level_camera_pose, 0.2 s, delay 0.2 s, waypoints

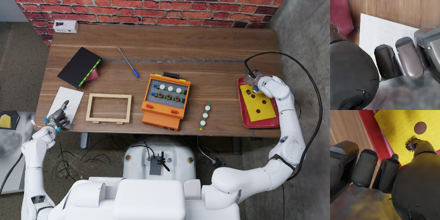R 510 1221 547, 40 92 -3, 25 -14 -96, 34, tips -21 -135 248, -18 -176 248, -3 -137 150, 18 -140 143, 34 -152 127. L -533 1246 440, 56 30 77, -45 89 -2, 92, tips -59 115 239, -61 222 237, -19 146 142, 0 150 132, 19 159 122. Camera 1306, 1 95 32, 100 -1 0
R628805387540592497525486404034t500500500i500500500m500500500r500500500l500500500 L367811360556530577455589498092t500500500i500500500m500500500r500500500l500500500

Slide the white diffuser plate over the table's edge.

R628801387539592497525486404037 L367813359557531576455589497094t500501500i500499500
